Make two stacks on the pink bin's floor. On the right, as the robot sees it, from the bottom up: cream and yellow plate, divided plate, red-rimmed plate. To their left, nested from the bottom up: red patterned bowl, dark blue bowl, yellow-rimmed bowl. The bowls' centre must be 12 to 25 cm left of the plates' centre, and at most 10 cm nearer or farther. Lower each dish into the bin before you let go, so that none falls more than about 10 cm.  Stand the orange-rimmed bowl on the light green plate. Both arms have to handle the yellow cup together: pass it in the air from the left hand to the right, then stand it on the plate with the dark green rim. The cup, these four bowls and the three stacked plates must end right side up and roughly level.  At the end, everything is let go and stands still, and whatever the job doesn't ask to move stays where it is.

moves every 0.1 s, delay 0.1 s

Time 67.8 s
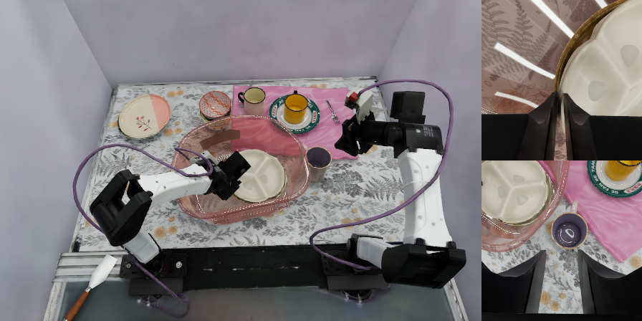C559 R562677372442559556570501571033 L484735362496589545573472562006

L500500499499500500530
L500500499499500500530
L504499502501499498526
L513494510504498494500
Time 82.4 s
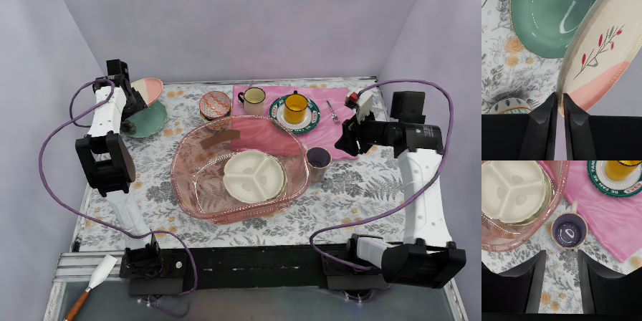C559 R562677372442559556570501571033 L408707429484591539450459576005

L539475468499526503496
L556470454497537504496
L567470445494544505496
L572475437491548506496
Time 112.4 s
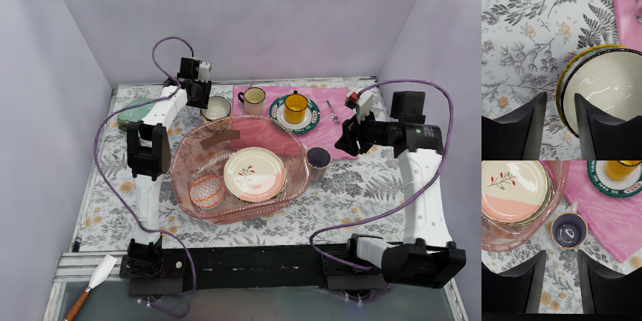C559 R562677372442559556570501571033 L457724446514578561597502475026

L500497500501500500480
L500497501
L500497500
L500497500
L500497500
L500497501
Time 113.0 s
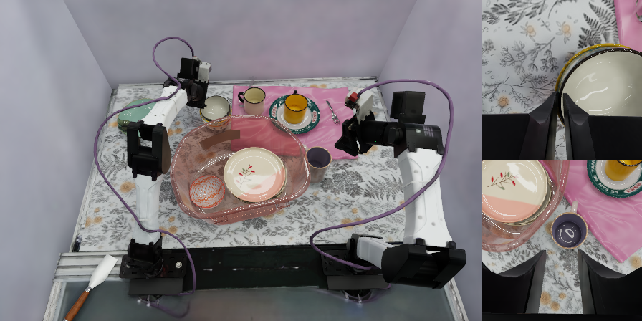C559 R562677372442559556570501571033 L457724446513578561597502476005

L500496501
L501496501
L501496501
L501496501
L501486503503500499496
L503477505504501498496
L503459506505501498496
L503441506505500498496
L503435506505500498496
L502445503504500498496
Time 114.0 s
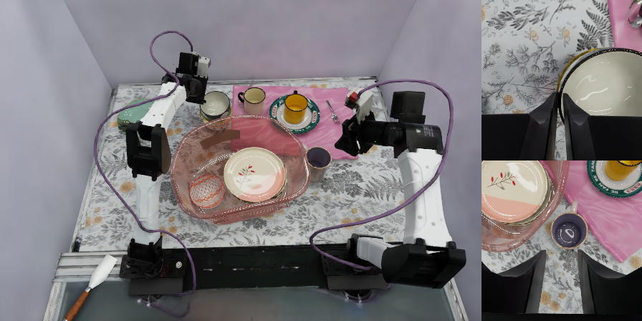C559 R562677372442559556570501571033 L458714448514575564597503476005

L500479496
L499508491493500501496
L500517492492500501496
L501514496494500501496
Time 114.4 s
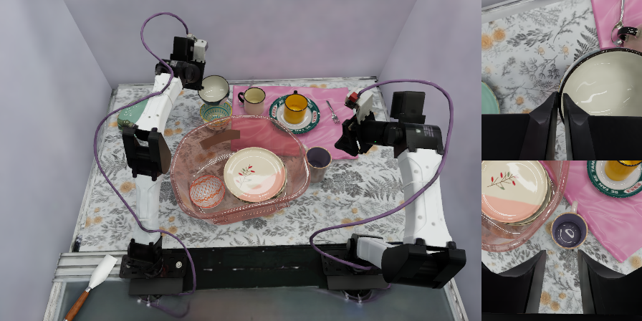C559 R562677372442559556570501571033 L458702448515572568597503476005

L501512500496500500496
L501510502
L501508503
L502505501
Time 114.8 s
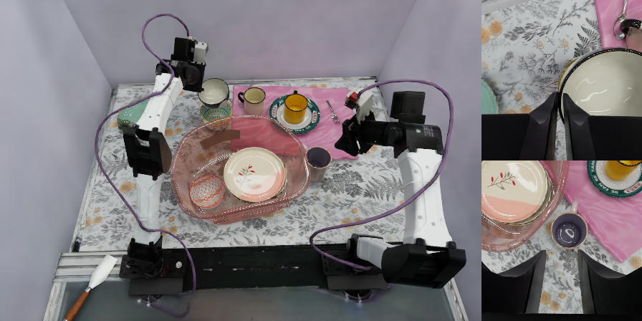C559 R562677372442559556570501571033 L458704448514574565597503476005

hold
L501497500
L501496501
L501496501
L501496501
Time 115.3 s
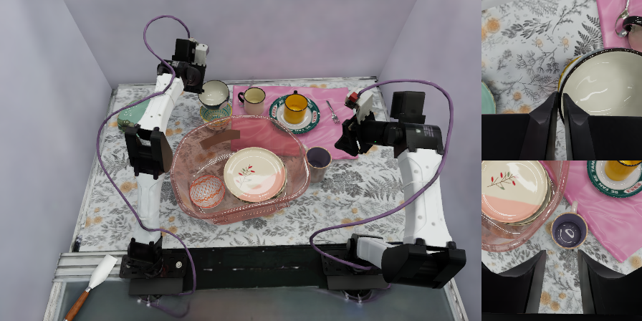C559 R562677372442559556570501571033 L458706448514575564597503476005

L501498500
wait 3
L500492496
L500482493502500499496
L500463486504499498496
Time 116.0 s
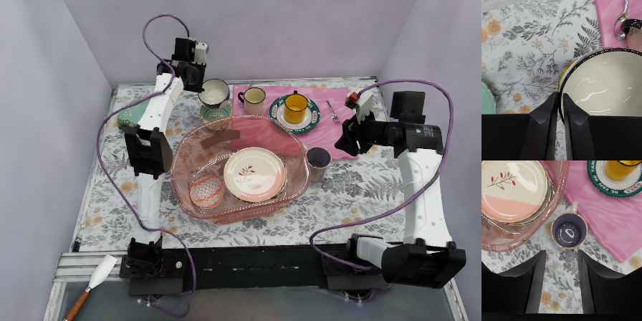C559 R562677372442559556570501571033 L458705448514575565597502476005

L500443480506498497496
L502426467508501496496
L503412456510504496496
L508417443510512497496
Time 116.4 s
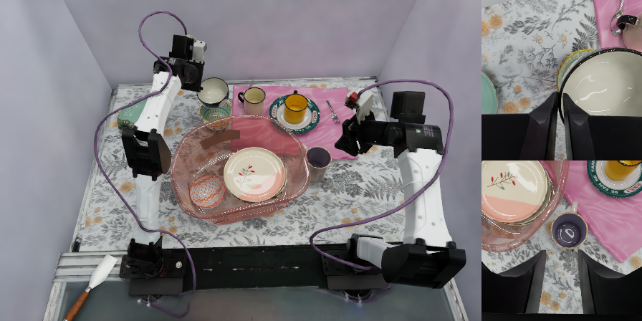C559 R562677372442559556570501571033 L457697444515574565597501477005

L511434433507519499496
L516469422502529503496
L519496419500537507496
L521519415497544510496
